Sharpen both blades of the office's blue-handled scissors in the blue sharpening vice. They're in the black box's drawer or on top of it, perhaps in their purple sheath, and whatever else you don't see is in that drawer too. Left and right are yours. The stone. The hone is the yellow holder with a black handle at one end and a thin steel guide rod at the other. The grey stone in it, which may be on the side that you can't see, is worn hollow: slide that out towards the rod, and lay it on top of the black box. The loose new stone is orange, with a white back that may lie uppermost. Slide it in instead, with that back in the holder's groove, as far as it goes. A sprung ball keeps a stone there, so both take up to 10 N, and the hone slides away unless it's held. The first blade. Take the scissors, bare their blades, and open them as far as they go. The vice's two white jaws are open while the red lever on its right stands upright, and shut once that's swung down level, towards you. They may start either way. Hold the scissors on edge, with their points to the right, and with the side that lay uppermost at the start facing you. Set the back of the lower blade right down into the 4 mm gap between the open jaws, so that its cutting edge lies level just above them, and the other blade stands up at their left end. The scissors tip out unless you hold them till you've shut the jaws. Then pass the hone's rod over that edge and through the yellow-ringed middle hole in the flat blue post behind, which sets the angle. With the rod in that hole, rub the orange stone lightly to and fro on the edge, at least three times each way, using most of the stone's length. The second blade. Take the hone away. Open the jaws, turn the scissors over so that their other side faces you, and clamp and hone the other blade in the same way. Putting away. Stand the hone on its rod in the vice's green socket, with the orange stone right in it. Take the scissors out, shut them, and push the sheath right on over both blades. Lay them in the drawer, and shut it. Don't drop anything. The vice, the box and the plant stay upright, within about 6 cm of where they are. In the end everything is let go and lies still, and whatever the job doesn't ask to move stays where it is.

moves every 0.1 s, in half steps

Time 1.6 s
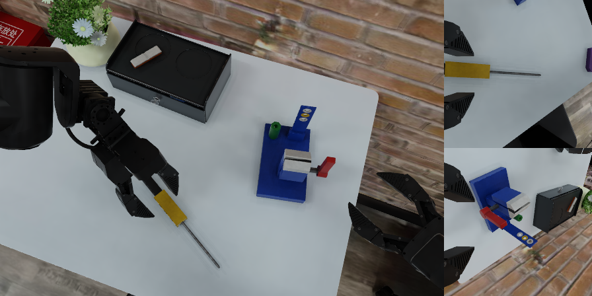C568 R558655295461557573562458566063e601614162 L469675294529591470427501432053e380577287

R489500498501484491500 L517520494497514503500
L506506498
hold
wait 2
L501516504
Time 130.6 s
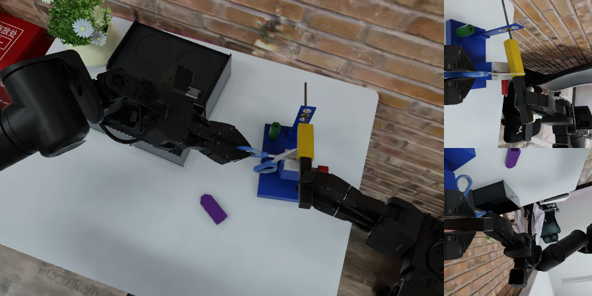C568 R529648297415511552503403526018e595630190 L508655312582556487484500401009e384622277

R496494465
R496490448
R492486439
R494488443
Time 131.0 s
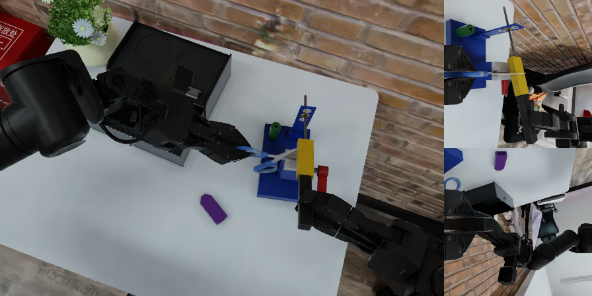C568 R528645287415511552503403526018e597627181 L508655312582556487484500401009e384622277

R495492451
R497496474
R498502490
R504508516
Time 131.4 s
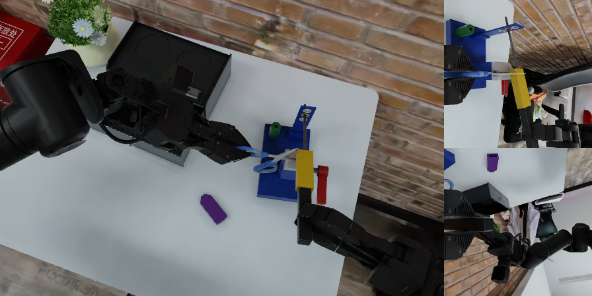C568 R527644283415511552503403526018e598625177 L508655312582556487484500401009e384622277

R507512531
R507514548
R507516559
R507516555
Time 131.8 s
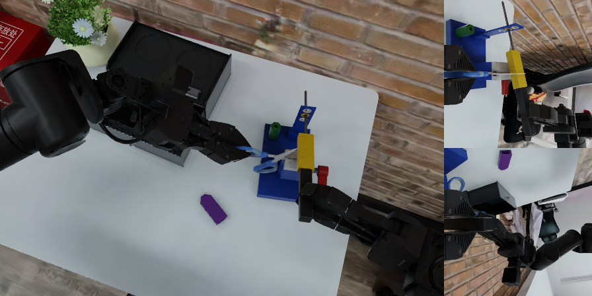C568 R529647293415511552503403526018e596629186 L508655312582556487484500401009e384622277

R506514545
R503508525
R500504506
R498498482
